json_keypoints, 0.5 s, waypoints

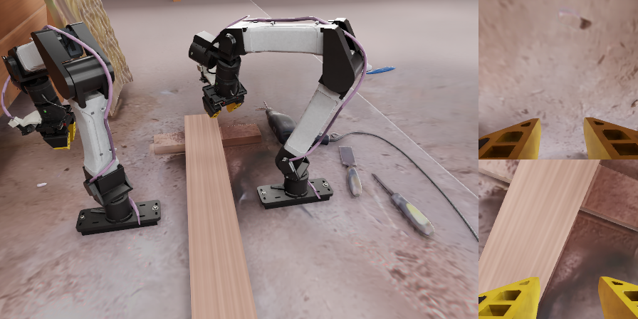R 193 -65 186, 40 6 -92, 36 -93 9, 43. L 205 365 128, 10 -7 -99, 99 -11 11, 32. Camera -666 57 632, 80 -16 -58, -20 -98 0
{"right": {"points": [145.7, -72.3, 295.6, 181.9, -35.5, 182.8, 204.4, -93.9, 188.5]}, "left": {"points": [192.9, 373.9, 247.5, 231.2, 362.3, 131.4, 179.8, 368.1, 125.5]}}

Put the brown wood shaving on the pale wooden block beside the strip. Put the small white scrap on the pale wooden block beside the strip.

{"right": {"points": [197.1, -90.3, 284.7, 254.2, -69.7, 176.5, 256.6, -131.5, 184.0]}, "left": {"points": [200.7, 399.2, 240.1, 230.6, 402.3, 121.0, 178.8, 397.4, 119.3]}}
